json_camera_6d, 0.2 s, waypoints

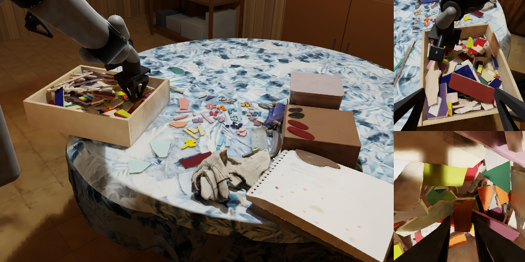R -198 -110 1222, 2 80 59, 62 -48 62, 29. L -415 -309 1155, 70 71 3, -45 47 -76, 89. Camera 605, 1 -85 -53
{"right": {"position": [-0.198, -0.110, 1.222], "rotation": [-0.783, -0.356, 0.510, 0.621, -0.477, 0.622], "gripper": 0.029}, "left": {"position": [-0.415, -0.309, 1.155], "rotation": [0.550, -0.518, -0.655, -0.453, 0.474, -0.755], "gripper": 0.089}}

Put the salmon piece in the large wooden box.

{"right": {"position": [-0.186, -0.132, 1.195], "rotation": [-0.784, -0.362, 0.504, 0.621, -0.473, 0.625], "gripper": 0.030}, "left": {"position": [-0.415, -0.310, 1.155], "rotation": [0.554, -0.510, -0.659, -0.457, 0.475, -0.752], "gripper": 0.089}}
